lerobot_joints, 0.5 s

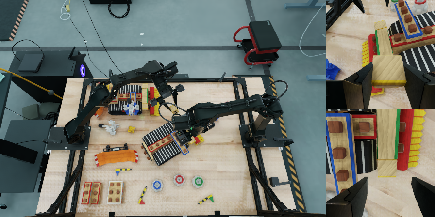R joints 4 102 87 -74 2 65, -24 -129 140, 1 0 -100, 49 -87 0, 48. L joints 29 141 128 -72 57 99, 115 -42 149, -69 -46 -56, -39 89 -24, 31. Camera -304 19 1016, 43 -1 -90, -1 -100 0
{"right_j1.pos": 4.4, "right_j2.pos": 101.6, "right_j3.pos": 86.6, "right_j4.pos": -74.1, "right_j5.pos": 1.6, "right_j6.pos": 65.2, "right_grip.pos": 61, "left_j1.pos": 29.2, "left_j2.pos": 140.5, "left_j3.pos": 128.1, "left_j4.pos": -71.9, "left_j5.pos": 56.6, "left_j6.pos": 99.0, "left_grip.pos": 39}

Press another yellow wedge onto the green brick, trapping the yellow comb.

{"right_j1.pos": 4.4, "right_j2.pos": 101.6, "right_j3.pos": 86.6, "right_j4.pos": -74.1, "right_j5.pos": 1.6, "right_j6.pos": 65.2, "right_grip.pos": 62, "left_j1.pos": 29.7, "left_j2.pos": 151.2, "left_j3.pos": 130.4, "left_j4.pos": -70.0, "left_j5.pos": 59.9, "left_j6.pos": 89.8, "left_grip.pos": 0}
